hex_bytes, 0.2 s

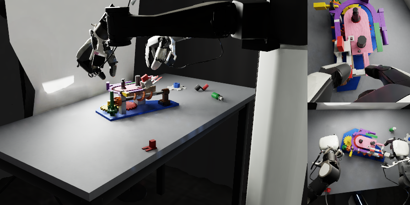R -9 320 1495, -41 89 -22, -47 0 88, 22, tips -12 -96 79, -12 -48 84, -23 -74 14, -41 -74 7, -58 -73 -5. L -168 312 1278, 44 85 29, -88 35 33, 22, tips 12 -96 78, 13 -48 77, 18 -72 14, 35 -73 4, 53 -71 -3. Camera 492, 0 31 95, 100 0 0

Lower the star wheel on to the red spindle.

73D8687E77DD7DD884A328037ED804802812806800800800800800800800800800822815802800800800B46800800800800800800800800800800800800800800800
